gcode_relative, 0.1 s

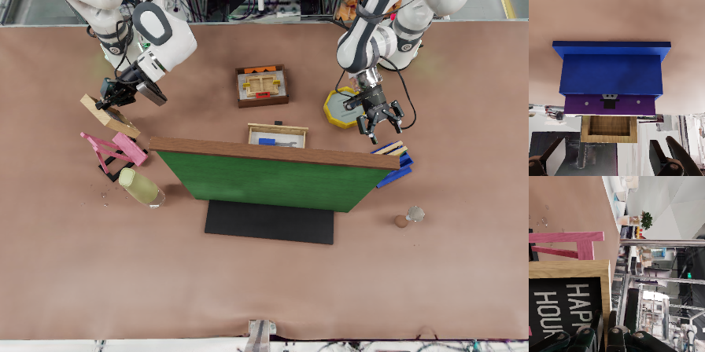R 351 -475 228, 54 -81 -25, 18 -17 97, 8. L 414 417 119, 82 39 -41, -43 90 -1, 85. Camera 870 30 1042, -34 -1 -94, 0 100 -2

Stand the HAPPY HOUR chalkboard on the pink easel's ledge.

T1 G91 G1 X8.2 Y-0.2 Z-3.8 A0.0 B0.0 C0.0 S0.2
T2 G91 G1 X0.0 Y0.0 Z0.0 A0.0 B0.0 C0.0 S85.4
